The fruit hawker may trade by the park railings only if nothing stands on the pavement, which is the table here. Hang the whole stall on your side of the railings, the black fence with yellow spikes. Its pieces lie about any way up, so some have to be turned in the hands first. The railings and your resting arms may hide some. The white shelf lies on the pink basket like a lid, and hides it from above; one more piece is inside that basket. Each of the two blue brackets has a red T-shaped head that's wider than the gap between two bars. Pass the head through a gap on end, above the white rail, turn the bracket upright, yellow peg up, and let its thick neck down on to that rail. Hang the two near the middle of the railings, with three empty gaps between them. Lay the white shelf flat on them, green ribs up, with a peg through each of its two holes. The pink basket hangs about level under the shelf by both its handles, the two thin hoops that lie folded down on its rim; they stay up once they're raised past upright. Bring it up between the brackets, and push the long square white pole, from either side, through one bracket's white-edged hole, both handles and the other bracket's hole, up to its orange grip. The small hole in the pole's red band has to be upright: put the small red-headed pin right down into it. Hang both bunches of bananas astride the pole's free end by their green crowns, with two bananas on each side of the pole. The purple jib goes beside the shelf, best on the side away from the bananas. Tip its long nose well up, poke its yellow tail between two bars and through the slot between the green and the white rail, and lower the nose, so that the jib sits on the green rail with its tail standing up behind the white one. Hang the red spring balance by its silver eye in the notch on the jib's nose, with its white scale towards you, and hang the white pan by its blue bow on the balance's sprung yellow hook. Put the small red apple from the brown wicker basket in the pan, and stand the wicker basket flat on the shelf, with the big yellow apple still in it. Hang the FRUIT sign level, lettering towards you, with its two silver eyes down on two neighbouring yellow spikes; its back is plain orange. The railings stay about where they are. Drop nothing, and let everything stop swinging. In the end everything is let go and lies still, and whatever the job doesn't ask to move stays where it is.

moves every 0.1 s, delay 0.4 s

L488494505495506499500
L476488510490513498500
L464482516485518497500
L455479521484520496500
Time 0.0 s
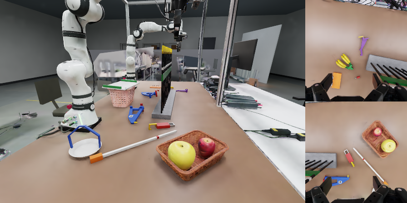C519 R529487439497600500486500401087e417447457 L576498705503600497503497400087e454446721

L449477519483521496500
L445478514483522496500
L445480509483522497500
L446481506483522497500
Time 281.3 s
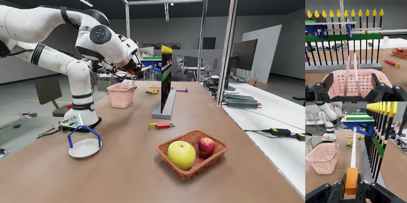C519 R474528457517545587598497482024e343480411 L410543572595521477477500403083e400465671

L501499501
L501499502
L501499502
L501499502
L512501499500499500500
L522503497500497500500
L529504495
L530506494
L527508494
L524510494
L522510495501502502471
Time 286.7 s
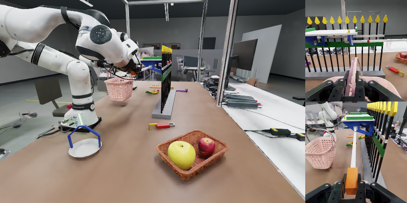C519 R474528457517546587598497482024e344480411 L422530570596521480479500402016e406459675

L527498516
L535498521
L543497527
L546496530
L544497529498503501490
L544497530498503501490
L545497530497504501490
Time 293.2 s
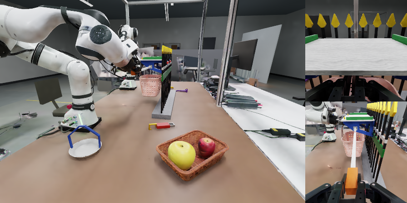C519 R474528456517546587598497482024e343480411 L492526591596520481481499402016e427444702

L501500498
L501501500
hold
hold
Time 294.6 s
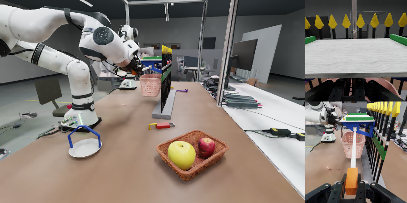C519 R476528464518546587598497482024e344479411 L492525590596520481481501402016e427444701

R509498543
R508498541
R506498531
R506498526
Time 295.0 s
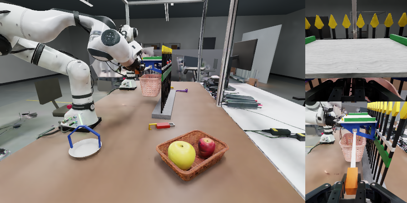C519 R478528476518546587598497482024e347478410 L492525590596520481481501402016e427444701

R506498522
R505498521
R504498517
R504498515
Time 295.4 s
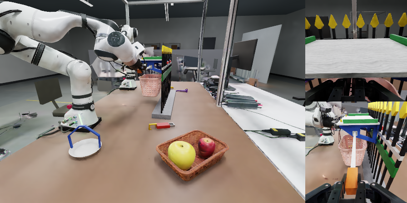C519 R480529488518546587598497482024e351477407 L492526590596520481481500402016e427444701

R504498512
R504499512
R504499512
R504500513
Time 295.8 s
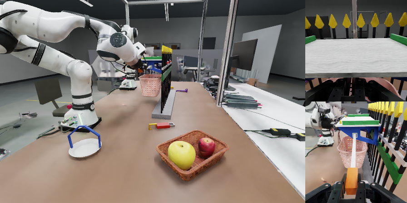C519 R481528492518545587598497481024e354477406 L492526590596520482481500402016e427444701

R504500513
R504500511
R504500507
R503500505
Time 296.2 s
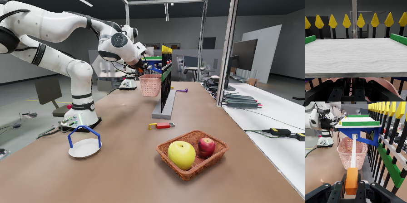C519 R481528495518545588598497481024e355477405 L492526590596520482481500402016e427444701

R503500503
R503500503
R503500503
R502500502
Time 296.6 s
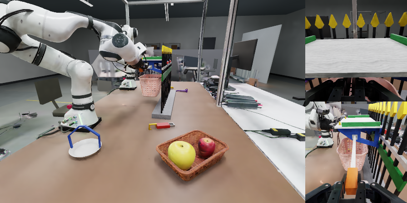C519 R482528497518545588598497481024e357476404 L492526590596520482481500402016e427444701

R502499501
hold
hold
hold
hold
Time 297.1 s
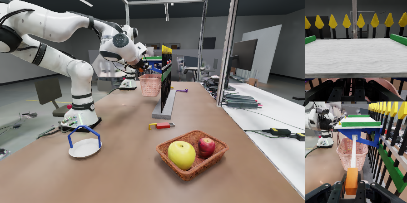C519 R482528498518545588598497482024e358476404 L492525590596520482481500402016e427444701

hold
hold
hold
hold
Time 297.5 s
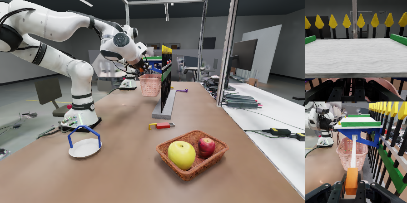C519 R482528498517546587598497482024e358475404 L492526590596520482481500402016e427444701

R499499501
R500498502
R500498504
R501498506
R501498507
R501499508
R502499508
R502499509
R502499510
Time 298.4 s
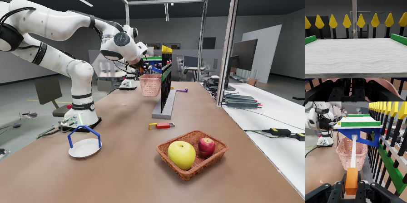C519 R483528499517546587598497482024e359475404 L492526590596520482481500402016e427444701

R502499511
R502499509e504496501
R501500507e502497501
R501500504
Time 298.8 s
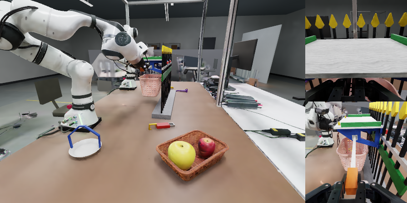C519 R483528500516546587598498482024e360474404 L492526590596520482481500402016e427444701

R501500503
R501500502
R501500502
hold
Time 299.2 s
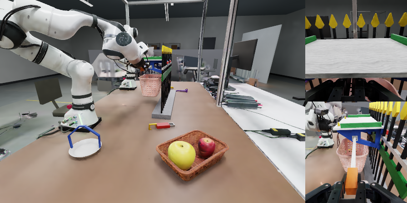C519 R483527502516546587598499482024e362473404 L492526590596520482481500402016e427444701

hold
hold
hold
hold
hold
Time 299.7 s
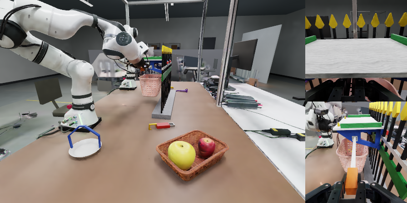C519 R483527502516546587598498482024e362473404 L492526590596520482481500402016e427444701

hold
hold
hold
R500500503
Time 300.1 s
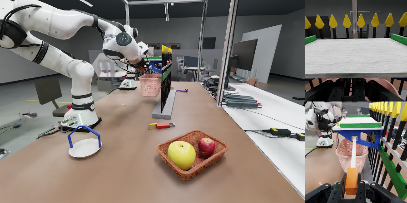C519 R484527503517546587598497482024e362473404 L492526590596520482481500402016e427444701

R500500506
R501499511
R502499515
R503499519500500499490
R503499521
R504499523
R504500525499500499490
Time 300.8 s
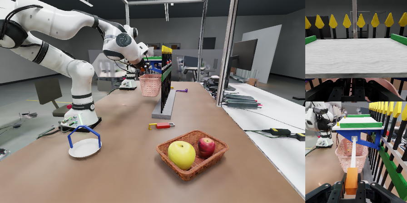C519 R484528505518546587598497482024e364473404 L492526590596520482481500402016e427444701

R505500528
R506500531
R507500532
R508500533
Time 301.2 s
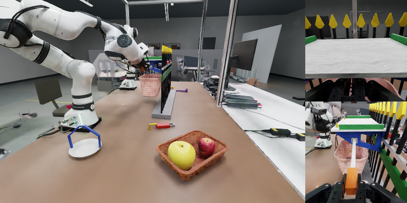C519 R485528511519545587598496481024e369472402 L492526590596520482481500402016e427444701

R508499532e537483508
R508499533e538483510
R508499534
R508499536
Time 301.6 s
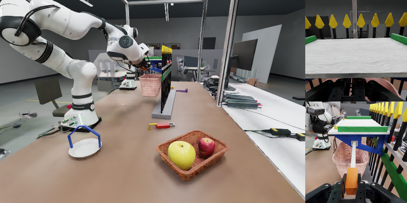C519 R486528520520545587598495480024e377470401 L492526590596520482481500402016e427444701

R508499536
R508500537
R508500537499497501490
R508500538500497501490
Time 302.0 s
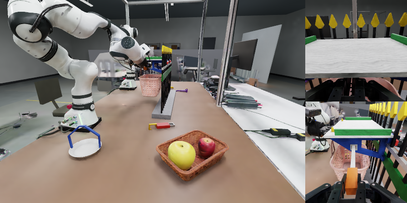C519 R487528527521545587598495480024e385468402 L492526590596520482481500402016e427444701

R508499538500497501490
R508499537
R506499528
R506499526
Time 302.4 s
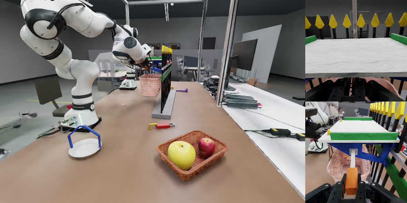C519 R490528537521546587598495479024e397465405 L492526590596520482481500402016e427444701

R505498523
R505498521
R504498519
R504498517
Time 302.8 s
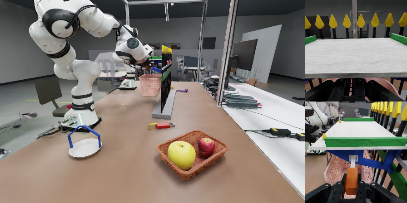C519 R491528545520546587598495480024e406464408 L492526590596520482481500402016e427444701

R503498516
R503498516
R503498516
R503498516
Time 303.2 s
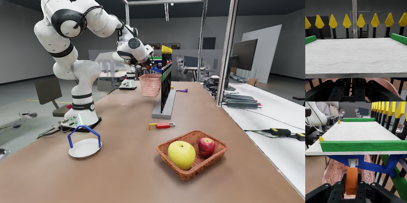C519 R492528549520546587598496480024e411464410 L492526590596520482481500402016e427444701

R503498514
R502498511
R502498509
R501498507
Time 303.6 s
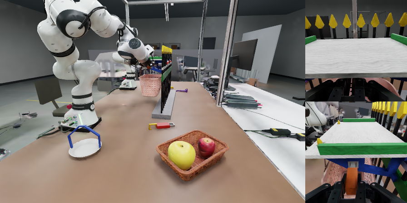C519 R492529552520546587598496480024e414464412 L492526590596520482481500402016e427444701

R501498507
R501498506
R501498506
R501498504
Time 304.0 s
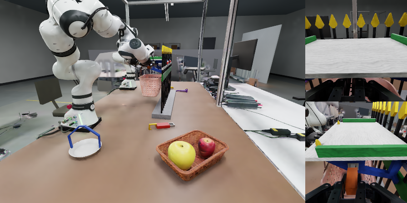C519 R493529553520546587598495480024e416464413 L492526590596520482481500402016e427444701

R500498503
hold
hold
hold
L503501499
